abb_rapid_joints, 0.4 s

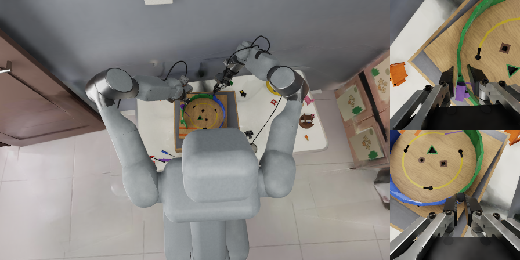R joints 34 70 -109 49 63 22 -68, 554 -94 184, -21 45 -87, 90 44 1, 14. L joints -51 -72 119 -95 -129 22 -8, 509 78 150, 19 -17 -97, -65 -76 1, 22. Camera -43 50 1316, 31 -1 -95, -5 -100 0
T_ROB_R: MoveAbsJ [34.4,70.1,-109.4,49.4,63.4,21.6,-68.1], vmax, fine, tool0;
T_ROB_R: g_MoveTo 13.8;
T_ROB_L: MoveAbsJ [-50.6,-72.0,118.5,-95.1,-129.3,22.3,-8.2], vmax, fine, tool0;
T_ROB_L: g_MoveTo 21.7;

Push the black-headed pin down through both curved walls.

T_ROB_R: MoveAbsJ [32.8,70.7,-109.7,48.3,63.1,22.0,-67.3], vmax, fine, tool0;
T_ROB_R: g_MoveTo 11.2;
T_ROB_L: g_MoveTo 22.7;
